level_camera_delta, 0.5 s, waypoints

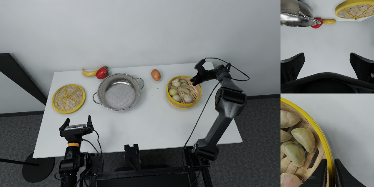R 335 844 576, -37 85 37, 71 0 70, 9. L -318 723 261, -12 22 97, -99 1 -12, 100. Camera 914, -1 87 49, 100 2 0

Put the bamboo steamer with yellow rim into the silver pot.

R498488502501500501491
